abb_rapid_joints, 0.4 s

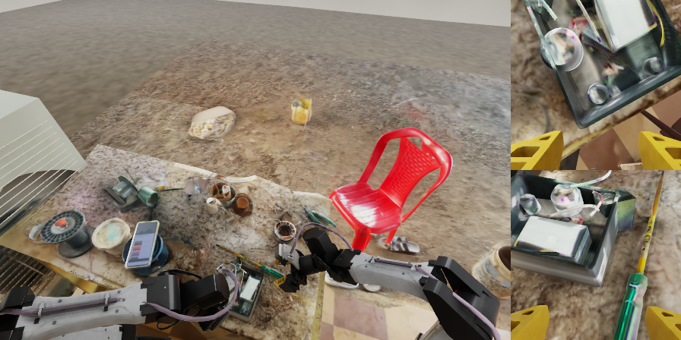R joints 46 101 53 2 -35 -22, 220 -25 78, -4 81 -59, 99 -6 -14, 64. L joints -71 70 50 -49 -8 -24, 110 157 111, 25 -28 -93, -71 -71 3, 50. Camera -76 48 851, 70 2 -71, 5 -100 2
T_ROB_R: MoveAbsJ [46.5,101.1,52.8,1.9,-35.3,-21.5], vmax, fine, tool0;
T_ROB_R: g_MoveTo 64.2;
T_ROB_L: MoveAbsJ [-70.9,69.9,49.9,-49.3,-7.6,-24.3], vmax, fine, tool0;
T_ROB_L: g_MoveTo 49.6;

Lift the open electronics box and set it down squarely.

T_ROB_R: MoveAbsJ [48.3,101.5,49.7,8.2,-39.8,-23.5], vmax, fine, tool0;
T_ROB_R: g_MoveTo 63.8;
T_ROB_L: MoveAbsJ [-74.4,70.8,49.7,-50.6,-12.8,-34.4], vmax, fine, tool0;
T_ROB_L: g_MoveTo 48.7;
